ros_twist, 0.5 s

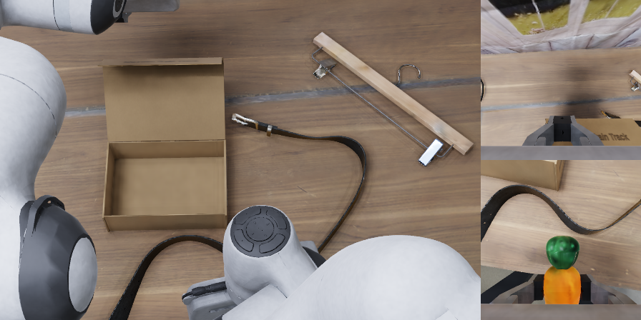R 350 -49 98, -1 0 -100, 14 -99 0, 37. L 787 129 247, 17 -2 -99, -6 -100 0, 0. Camera 41 2 1149, 47 -4 -88, -9 -100 0

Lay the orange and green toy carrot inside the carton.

right_twist: {linear: {x: 0.012, y: 0.004, z: 0.001}, angular: {x: 0.00, y: 0.00, z: 0.00}}
right_gripper: {position: 0.028}
left_twist: {linear: {x: 0.000, y: 0.001, z: 0.000}, angular: {x: 0.00, y: 0.00, z: 0.00}}
left_gripper: {position: 0.002}
